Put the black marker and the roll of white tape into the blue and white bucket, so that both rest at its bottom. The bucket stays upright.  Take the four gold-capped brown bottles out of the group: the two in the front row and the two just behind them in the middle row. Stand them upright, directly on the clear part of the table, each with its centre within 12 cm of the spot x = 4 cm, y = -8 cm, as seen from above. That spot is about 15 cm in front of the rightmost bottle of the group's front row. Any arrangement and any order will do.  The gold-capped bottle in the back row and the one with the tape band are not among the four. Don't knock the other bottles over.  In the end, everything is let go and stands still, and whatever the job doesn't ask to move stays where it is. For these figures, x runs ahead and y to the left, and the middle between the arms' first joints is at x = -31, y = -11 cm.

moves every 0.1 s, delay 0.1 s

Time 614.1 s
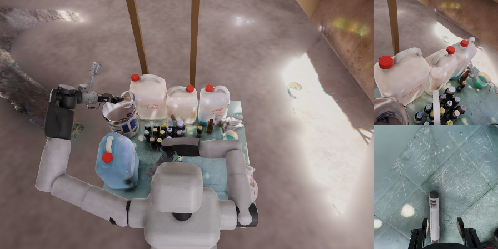C557 R477818375498600500432499573049e554726362 L422713428558565549576479438011e377699321

R510504501500499496500e499499500
hold
hold
hold
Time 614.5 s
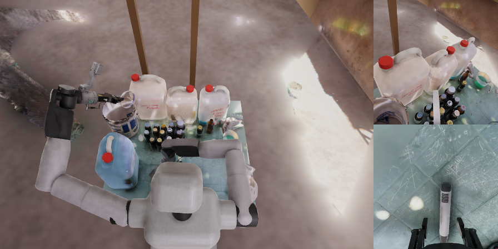C557 R479818375500600500431500573049e553726362 L422713428558565549576479438011e378699322

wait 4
L499504504500500501491e502499503
L494517515499499505491e505498511
L486537529497498510491e510497522
L481557539496499515491e516498531
L476574543495500521491e522501539
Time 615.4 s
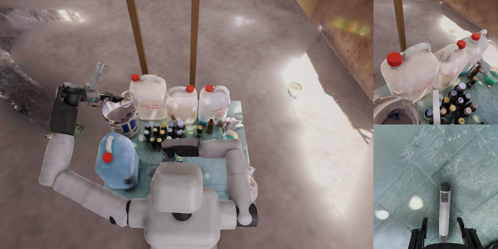C557 R479818375501600500431500573049e553725362 L415730441544575548579492440011e383699331

L472586542494501525491e528506544
L471592537493504528491e534511547
L470594530492508531491e539518547
L473591522491511533491e544524545
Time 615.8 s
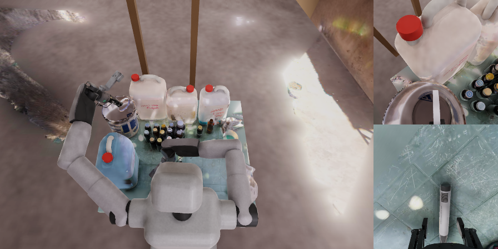C557 R479818375501600500431500573049e553725362 L403761455516590542573518434011e395703346

L478584514490514532491e546529539
L483572509490517531491e547532533
L488560505490517528491e545533525
L495548502491516524491e541531518
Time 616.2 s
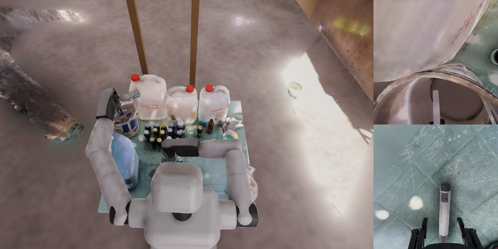C557 R479818375501600500431500573049e553725362 L395791460481593531542536417011e412714359

L499536500492514519491e534526511
L501524499494511514491e525520507
L501513499497506509491e514511503
L501505500499502503491e505504501
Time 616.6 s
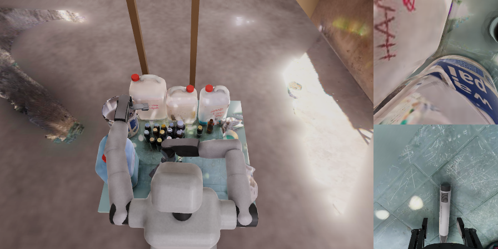C557 R479818375501600500431500573049e553725362 L395802460466590527520536409011e424722363

hold
hold
hold
hold
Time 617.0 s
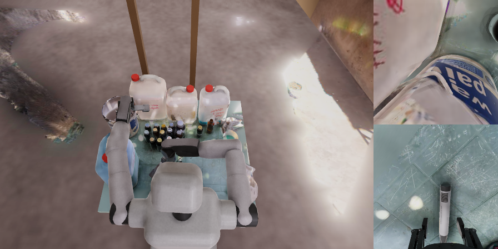C557 R479818375501600500431500573049e553726362 L395802460465590527520535409011e425723363

hold
R500503502 L500500500500500500535
R500506504 L500500500500500500535
R500507503 L500500500500500500527
R500507502 L500500500500500500508
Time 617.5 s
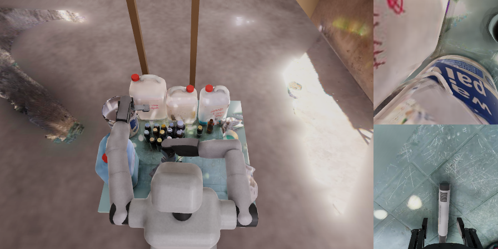C557 R479820377501600500431501573049e552726362 L395802460465590527520535409044e425723363

R500507501e497496501
R500507501501499500500e496495501
R501505504
R500505503
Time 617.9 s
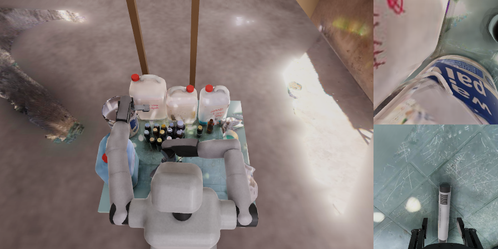C557 R479822377501600500431500572049e552725362 L395802460465590527520535409044e425723363

R500505502
R500505501
R499505501
R499504501
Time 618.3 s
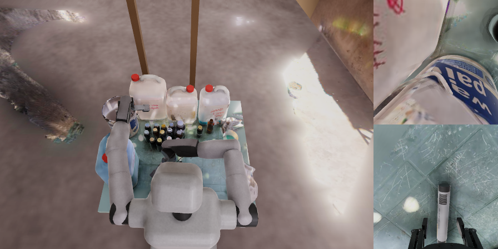C557 R479824378501600501431500572049e551726362 L395802460465590527520535409044e425723363

R500505500
R500506501
R500506500
R499505500
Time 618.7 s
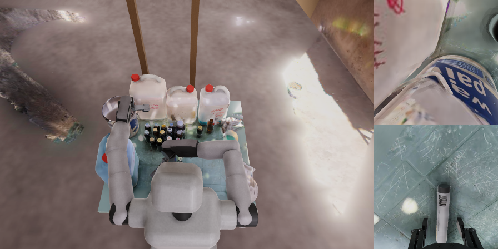C557 R479826378501600501431500572049e551727362 L395802460465590527520535409044e425723363

R499506500
R500505501
R500503500
hold
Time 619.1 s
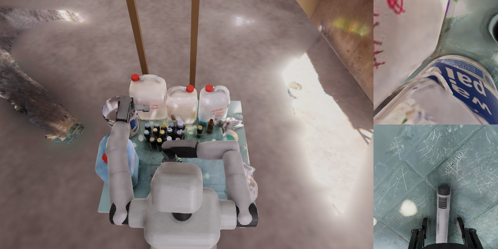C557 R479827378501600500431500572049e550728361 L395802460465590527520535409044e425723363

hold
hold
R500501500500500501460
R500501500500500500460
R500500500500500500464
